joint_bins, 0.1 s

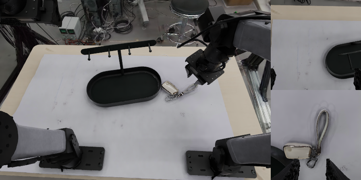R joints 13 80 57 -56 -2 63, 260 -164 99, 17 8 -98, -76 -63 -18, 33. L joints 13 76 98 -83 6 11, 274 275 309, 49 1 -87, 0 -100 -1, 94. Camera -78 11 561, 52 5 -85, 5 -100 -3

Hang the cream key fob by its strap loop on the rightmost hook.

128 129 126 130 128 129 87 128 128 128 128 128 128 255
